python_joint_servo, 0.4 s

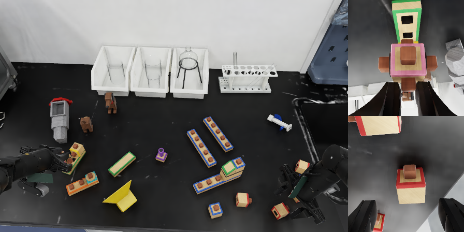R joints -8 102 -62 17 66 52, 289 -282 62, -9 27 -96, -92 -39 -3, 55. L joints 28 98 -53 -63 32 -82, 395 392 100, 69 -19 -70, 32 94 7, 13. Camera -1 24 766, 65 3 -76, 5 -100 0
right.servo_j([-0.141, 1.789, -1.090, 0.289, 1.156, 0.908])
right.gripper.move(0.055)
left.servo_j([0.488, 1.710, -0.926, -1.099, 0.566, -1.429])
left.gripper.move(0.013)

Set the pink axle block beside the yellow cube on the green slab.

right.gripper.move(0.056)
left.servo_j([0.495, 1.748, -0.911, -1.137, 0.548, -1.399])
left.gripper.move(0.000)
